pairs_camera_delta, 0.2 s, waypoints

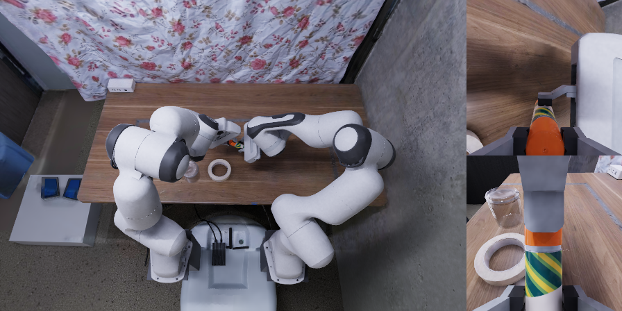R 36 -44 1308, -71 31 63, 1 -89 45, 26. L -8 -64 1273, 71 33 63, 71 -32 -63, 25. Camera 1257, -1 -46 -89

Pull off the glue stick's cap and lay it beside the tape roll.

R: position x=+8 y=+3 z=+6 rotation rx=-0.1 ry=+0.6 rz=+0.1 grip=-11 | L: position x=-14 y=-8 z=-13 rotation rx=+0.0 ry=+0.2 rz=-0.3 grip=-11
